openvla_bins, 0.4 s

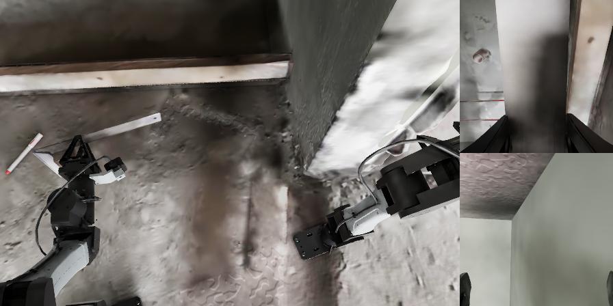R 496 -46 837, -28 -51 81, -94 32 -13, 98. L -354 -20 850, -15 -91 39, -1 39 92, 39. Camera 969, 0 -41 -91

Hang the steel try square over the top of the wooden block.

128 128 128 128 128 128 255 128 128 127 130 128 128 186
